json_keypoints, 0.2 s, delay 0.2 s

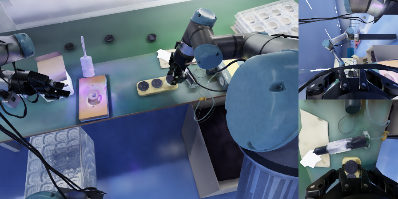R 566 29 36, -10 28 -96, -94 -34 0, 49. L 360 384 202, -7 -100 0, 0 0 -100, 45. Camera 40 29 751, 49 10 -86, 13 -99 -4
{"right": {"points": [578.7, -3.6, 150.7, 598.6, 41.2, 35.9, 533.8, 17.7, 36.2]}, "left": {"points": [367.8, 504.1, 202.2, 360.0, 384.5, 169.3, 359.8, 384.2, 234.0]}}

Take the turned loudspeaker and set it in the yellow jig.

{"right": {"points": [570.6, 17.4, 151.2, 578.9, 37.0, 32.2, 551.2, 27.1, 32.3]}, "left": {"points": [367.8, 504.0, 202.2, 359.9, 384.4, 169.0, 359.8, 384.1, 234.1]}}
